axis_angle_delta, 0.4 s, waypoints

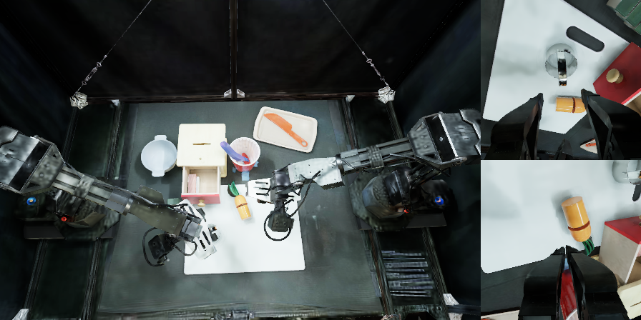R -7 -68 102, 0 30 -95, 2 95 30, 0. L -97 84 119, 8 -15 -98, 87 49 0, 46. Camera -239 9 919, 40 -3 -91, -3 -100 1

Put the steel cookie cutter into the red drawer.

right position: 0.0 0.0 -0.1; rotation: -0.99 0.04 -0.15 0.2
left position: 0.2 0.2 -2.4; rotation: 0.37 -0.33 0.87 0.7; gripper: 4.5
